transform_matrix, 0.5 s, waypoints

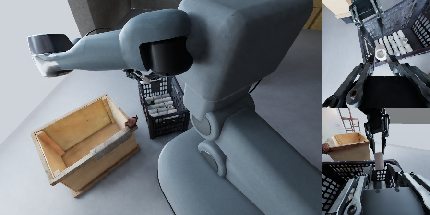R 458 24 273, 27 88 -38, 96 -27 5, 47. L 475 84 278, -13 -63 -76, -82 50 -27, 32. Camera -273 395 906, 56 -34 -75, -52 -85 -1
right matrix: 0.059 0.961 0.271 0.458 0.382 -0.273 0.883 0.024 0.922 0.052 -0.383 0.273; gripper: 0.047
left matrix: -0.559 -0.818 -0.132 0.475 -0.590 0.505 -0.630 0.084 0.583 -0.275 -0.765 0.278; gripper: 0.032

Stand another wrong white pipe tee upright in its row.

right matrix: 0.094 0.988 0.120 0.467 0.379 -0.147 0.914 0.041 0.921 -0.041 -0.388 0.263; gripper: 0.048
left matrix: -0.559 -0.818 -0.132 0.475 -0.589 0.505 -0.631 0.084 0.583 -0.275 -0.765 0.278; gripper: 0.022
